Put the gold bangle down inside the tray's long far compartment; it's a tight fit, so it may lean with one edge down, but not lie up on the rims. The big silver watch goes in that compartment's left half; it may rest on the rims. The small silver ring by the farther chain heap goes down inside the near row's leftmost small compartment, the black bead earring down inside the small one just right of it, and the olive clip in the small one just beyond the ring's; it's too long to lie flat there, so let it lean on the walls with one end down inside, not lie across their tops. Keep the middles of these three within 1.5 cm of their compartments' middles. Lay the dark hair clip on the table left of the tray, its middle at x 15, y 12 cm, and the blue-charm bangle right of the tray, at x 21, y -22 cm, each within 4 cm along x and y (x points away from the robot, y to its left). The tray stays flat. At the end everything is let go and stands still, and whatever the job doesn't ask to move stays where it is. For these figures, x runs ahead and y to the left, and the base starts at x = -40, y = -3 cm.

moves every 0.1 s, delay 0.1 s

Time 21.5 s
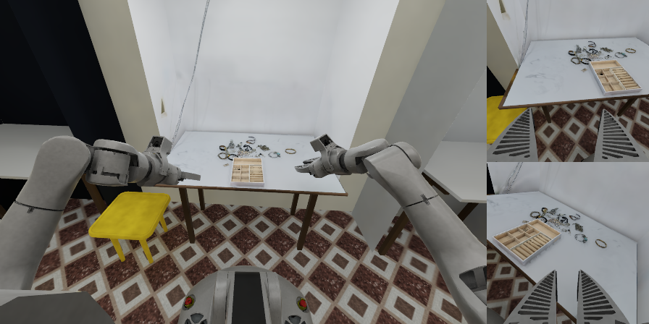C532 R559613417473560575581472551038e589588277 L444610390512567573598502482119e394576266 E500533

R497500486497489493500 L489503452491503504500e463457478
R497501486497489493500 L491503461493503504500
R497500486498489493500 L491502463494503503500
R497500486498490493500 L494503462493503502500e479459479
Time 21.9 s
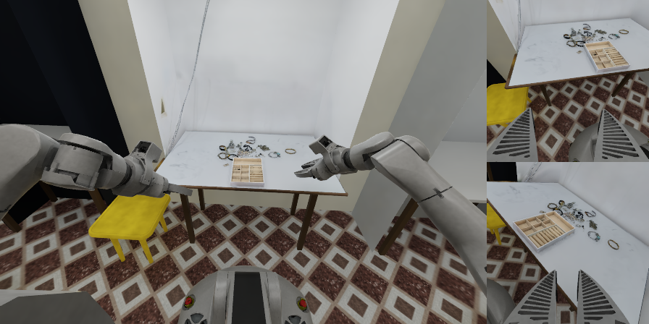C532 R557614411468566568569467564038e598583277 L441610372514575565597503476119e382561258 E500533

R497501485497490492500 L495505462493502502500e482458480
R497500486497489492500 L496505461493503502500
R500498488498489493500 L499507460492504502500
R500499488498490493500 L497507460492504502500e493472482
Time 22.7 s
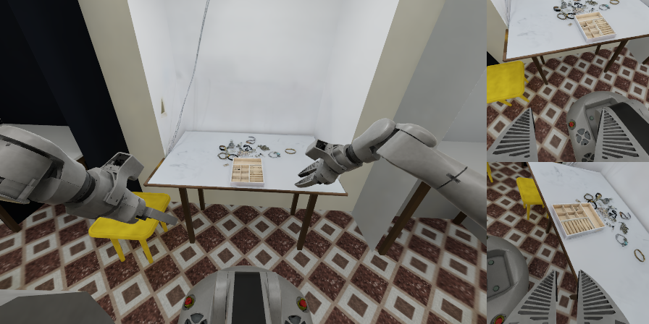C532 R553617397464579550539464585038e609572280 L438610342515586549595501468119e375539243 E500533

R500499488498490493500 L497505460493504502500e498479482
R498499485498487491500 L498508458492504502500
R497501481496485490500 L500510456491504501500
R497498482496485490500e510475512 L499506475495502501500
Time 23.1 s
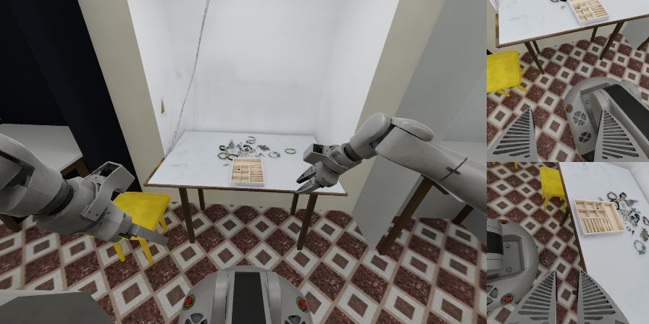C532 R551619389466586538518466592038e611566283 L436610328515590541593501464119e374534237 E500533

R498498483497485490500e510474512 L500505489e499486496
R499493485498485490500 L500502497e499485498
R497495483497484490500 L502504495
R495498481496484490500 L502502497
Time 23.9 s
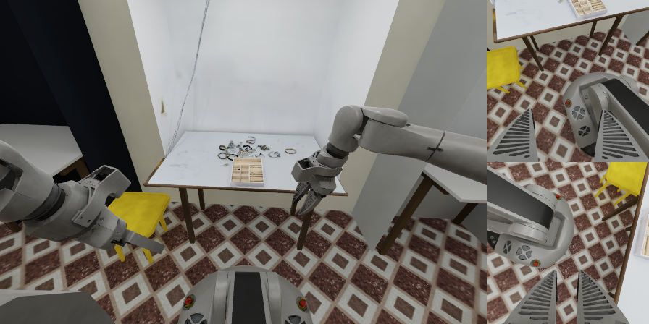C532 R548625370482598512467483593038e613551293 L436612325515591539593500463119e374528234 E500533

R494491488498486492500
R496490497500491495500 L499498502
R495492496500492495500e497478512 L500498502e500483499
R496498490498491495500e496478512 Le500481500
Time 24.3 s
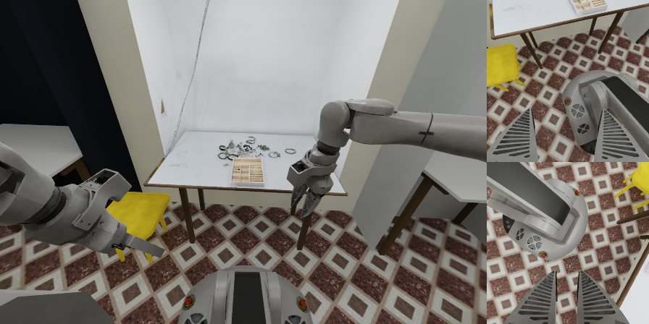C532 R547625364491599505452492587038e613541298 L436610327515590540593501463119e374526234 E500533

R494493496499492496500 L502506494
R496495497500494497500
R498499496499496497500 L500497503
R499500495499496497500e497484506 L500498503
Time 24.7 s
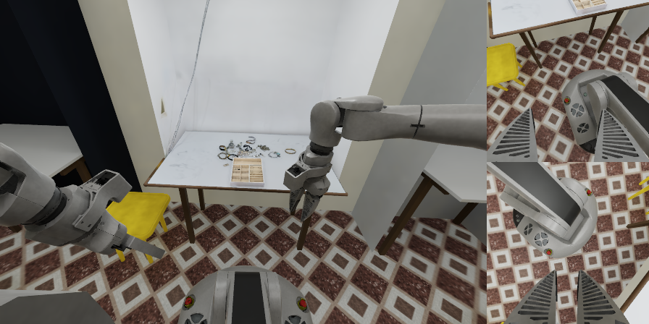C532 R545624361495600502444495583038e611535302 L436612325515591538593500463119e374522234 E500533

R498498495499495498500e497482507 Le500487500
R496495499500495498500 Le500487500
R497497497500496497500 L502504495
R499500496499497498500 L500499501
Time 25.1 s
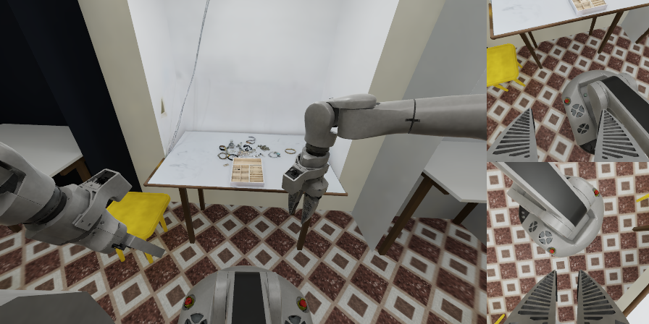C532 R544624359499600500439499579038e610531304 L436612325515591538593500463119e374520234 E500533

Re498487503 L500498502
Re499487502 L500498501
R499494505
R499497502
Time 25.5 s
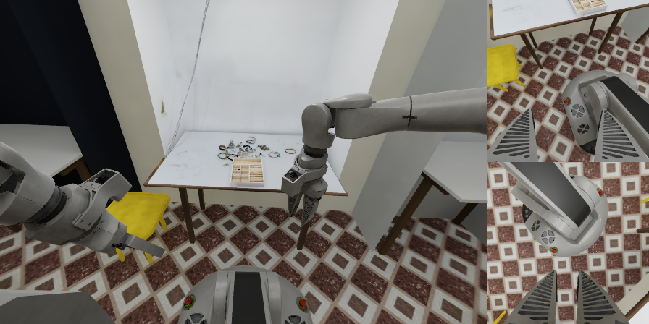C532 R545624359500600500438500578038e609528305 L436612325515591538593500463119e374519234 E500533

hold
hold
hold
B505501500
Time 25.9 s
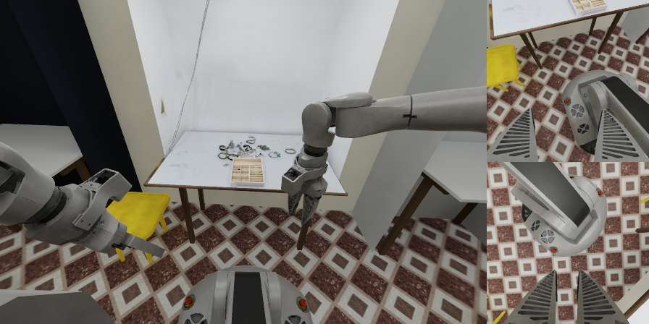C532 R544624359500600500438500578038e609528305 L436612325515591538593500463119e374519234 E500533

B510502500
B515503500
B519504500
B520504500
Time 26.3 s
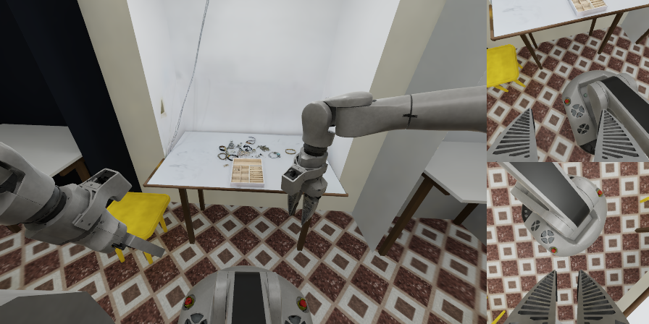C532 R547619361500600500438500578038e612523307 L440607327515591539593500463119e377514236 E500533

B521505500
B521506500
B521506500
B521506500
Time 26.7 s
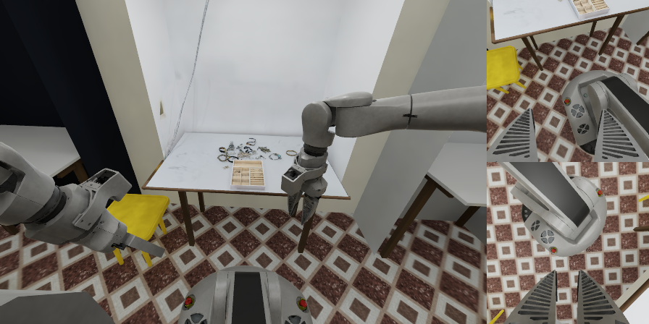C532 R547623362500600500437500577038e613527308 L440611327515591539593500464119e378518235 E500533

B521506500
B521506500
B521506500
B521506500
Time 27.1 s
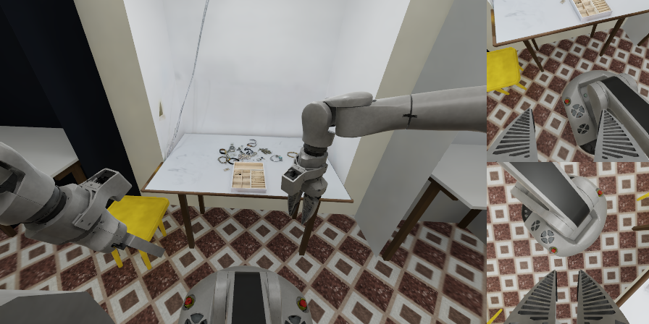C533 R545624361500600500438500578038e610528307 L438612327515591539593500463119e375519236 E500533

B521506500
B521506500
B521506499
B521506499
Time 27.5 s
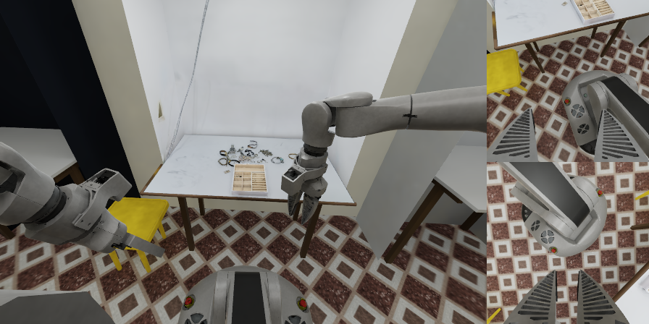C533 R548628364500600500438500579038e612532310 L440615331515591538593500462119e377523240 E500533

B521506500
B521506500
B522506500
B522507500
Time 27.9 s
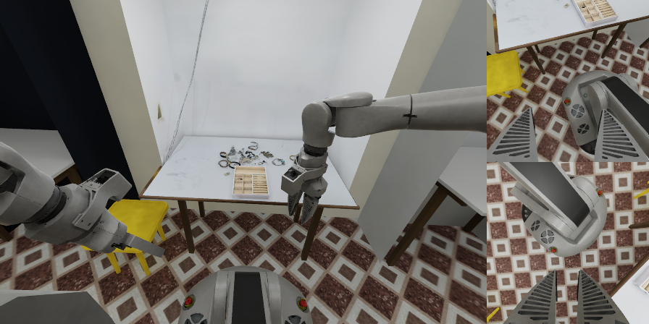C533 R544626362500600500437500578038e609530309 L436613328515591539593500463119e374521236 E500533

B522507500
B521507499
B521506499
B521506500
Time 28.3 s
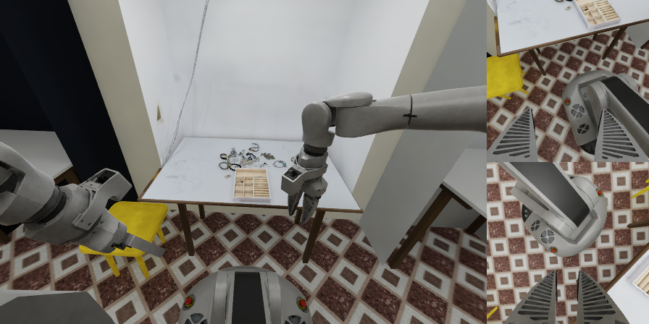C532 R549626362500600500437500578038e614530308 L441614328515591539593500464119e379521236 E500533

B521506500
B521506500
B521506500
B521506499
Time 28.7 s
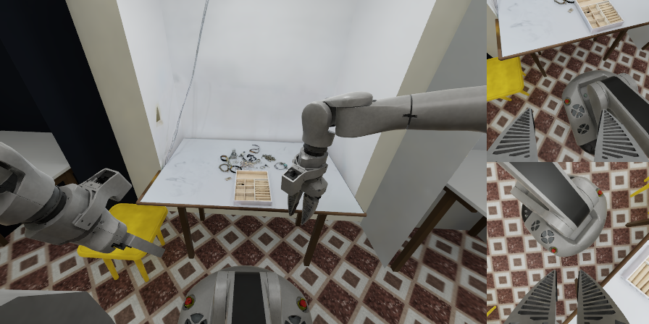C532 R545625361500600500438500578038e610528307 L438612328515591539593500463119e375520236 E500533

B521506499
B521506500
B521506500
B521506500
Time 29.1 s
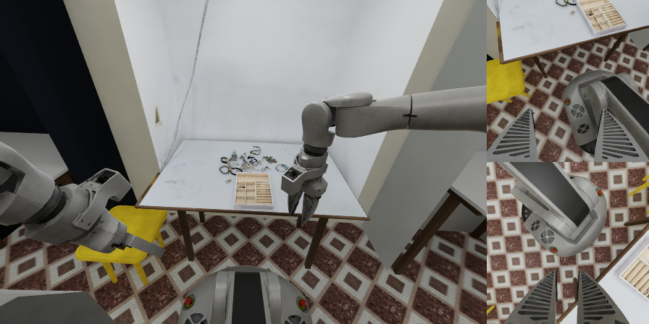C533 R546622362500600500438500578038e610526308 L438610328515591539593500463119e375517237 E500533

B521506500
B521506499
B521506499
B521506500
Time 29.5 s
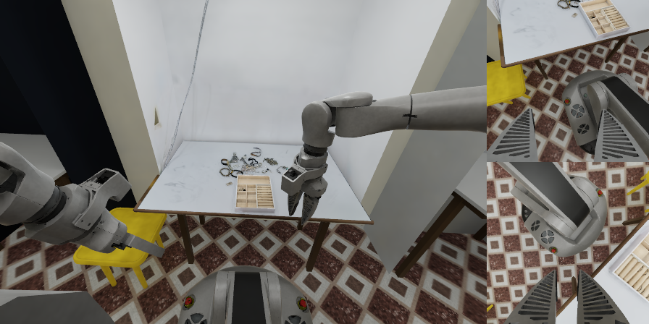C532 R548623363500600500437500577038e613526310 L440610328515591539593500464119e379518235 E500533

B522506500
B522506500
B522507500
B521507499
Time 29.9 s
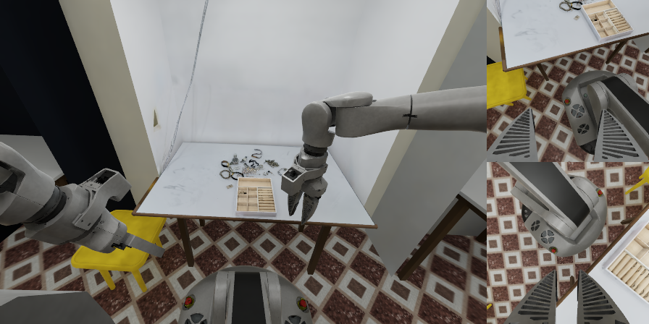C533 R547624361500600500438500578038e611528307 L439611328515591539593500463119e376519236 E500533

B521507499
B521506500
B521506500
B521506500
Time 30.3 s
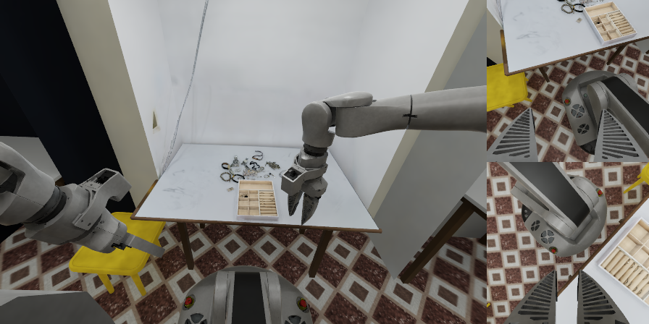C532 R546622365500600500437500578038e611526312 L438609331515591539593500463119e376517240 E500533

B521506500
B521506500
B521506499
B521506499
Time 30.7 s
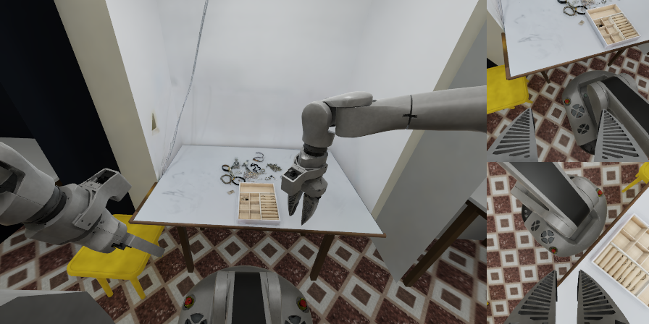C532 R547622360500600500438500578038e612526306 L439610327515591539593500463119e377517235 E500533

B521506500
B521506500
B521506500
B522506500
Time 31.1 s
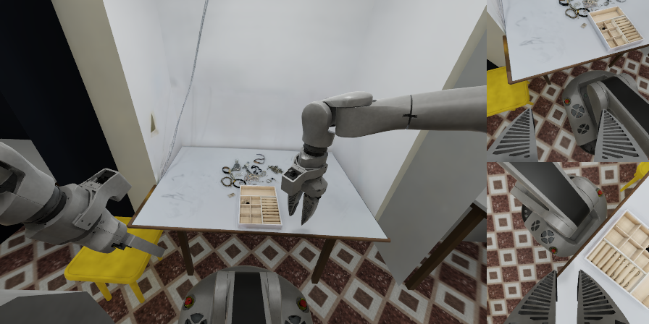C532 R545620362500600500438500578038e610524308 L437608328515591539593500463119e375515237 E500533

B522506499
B522506499
B521506500
B521506500
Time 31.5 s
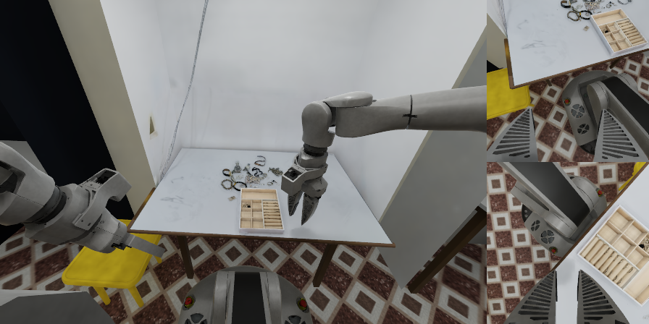C533 R545623360500600500437500578038e610527306 L438611326515591539593500464119e376518234 E500533

B521506499
B521507499
B521507500
B521507500
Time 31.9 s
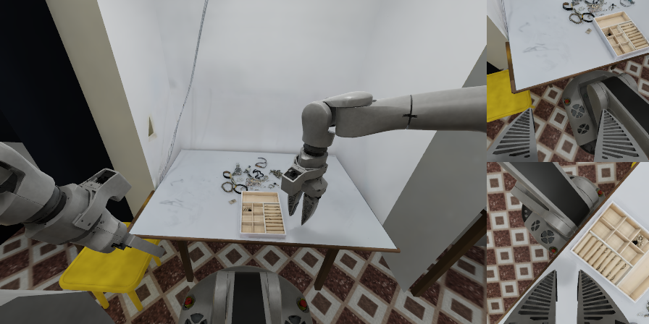C532 R546623361500600500438500578038e611526307 L438610327515591539593500463119e376518236 E500533

B521506500
B521506500
B521506499
B521506500
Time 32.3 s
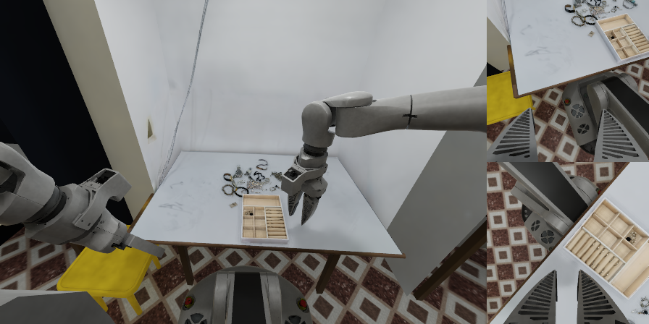C532 R546624361500600500436500577038e612528308 L439612325514591539594500465119e378519232 E500533

B521506500
B521506499
B521506499
B521506500
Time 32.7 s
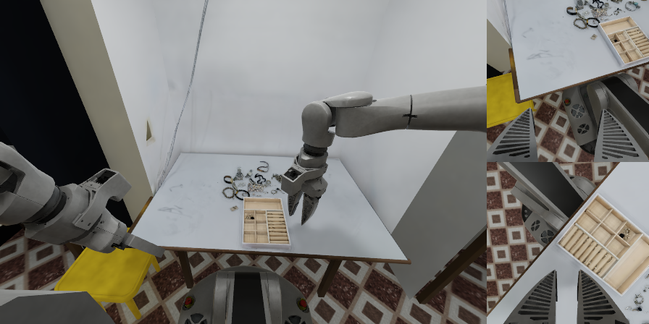C532 R545623363500600500437500578038e611527310 L438611329515591539593500464119e376518237 E500533

B522506500
B522506499
B522506500
B521506500
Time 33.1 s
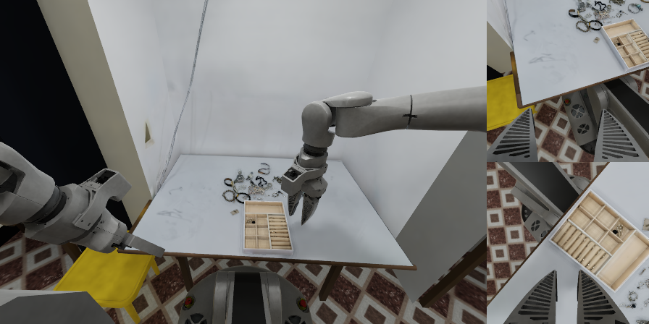C532 R545616365500600500436500577038e610520312 L437604330514591539593500464119e376511237 E500533

B521506499
B521506500
B521507500
B521507500
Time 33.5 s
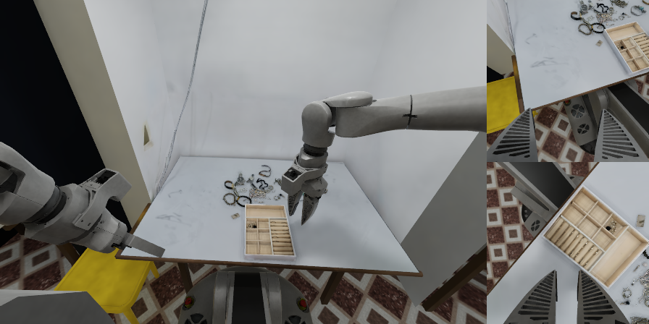C532 R547623361500600500437500578038e613527308 L440611326515591539593500464119e378518234 E500533

B521507499
B521506499
B521506500
B521506500
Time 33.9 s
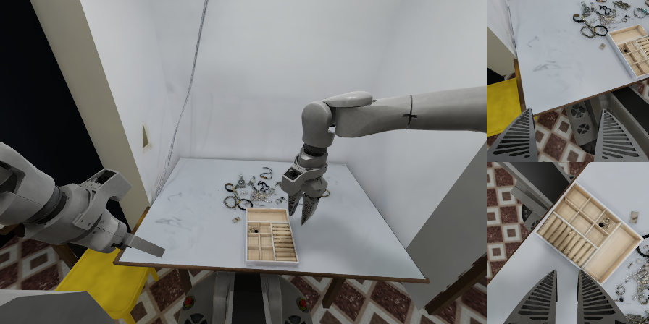C532 R547625366500600500436500577038e613529313 L440613331514591539593500465119e379520238 E500533

B521506500
B522506499
B522506500
B522506500
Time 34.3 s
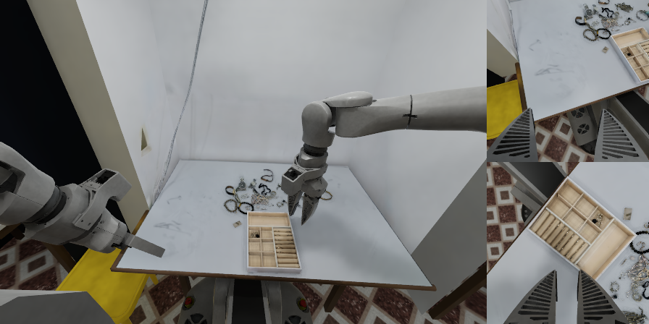C533 R544623357500600500437500578038e610527303 L437611322515591539593500464119e375518230 E500533

B521506500
B521506500
B521506499
B521506499
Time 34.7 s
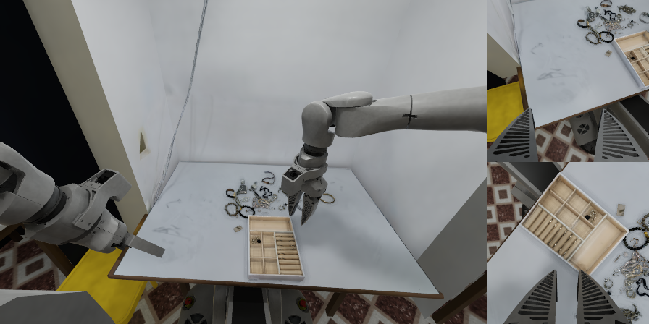C533 R545623361500600500437500577038e611527308 L438611326515591539593500464119e376518234 E500533

B521506500
B521506500
B521506499
B521506499
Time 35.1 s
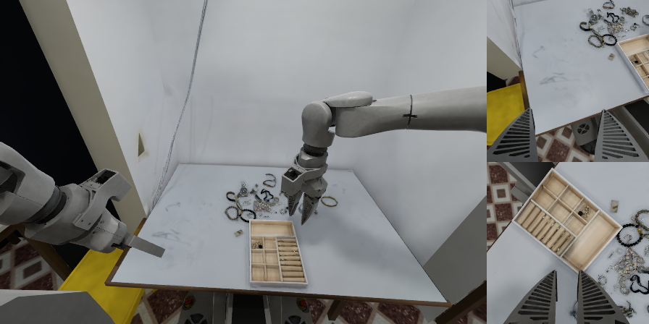C532 R547623364500600500437500578038e613527311 L440611330515591539593500464119e378518238 E500533

B521507500
B521507500
B521507500
B521506500
